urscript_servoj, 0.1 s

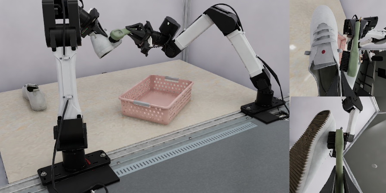R joints 38 125 82 76 -50 -98, 354 37 312, -4 94 34, -54 -31 78, 14. L joints -20 110 123 -85 47 1, 327 148 308, -5 -75 -65, -46 -56 69, 6. Camera -721 591 555, 79 -46 -40, -51 -86 0
servoj([0.6613, 2.1806, 1.4237, 1.3274, -0.8812, -1.7105]) # right
rq_move(217) # right
servoj([-0.3550, 1.9156, 2.1489, -1.4878, 0.8133, 0.0142]) # left
rq_move(239) # left

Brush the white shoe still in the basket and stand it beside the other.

servoj([0.5669, 2.2197, 1.4672, 1.2462, -0.9381, -1.6991]) # right
rq_move(255) # right
servoj([-0.3559, 1.9086, 2.1516, -1.4979, 0.8404, 0.0149]) # left
rq_move(255) # left
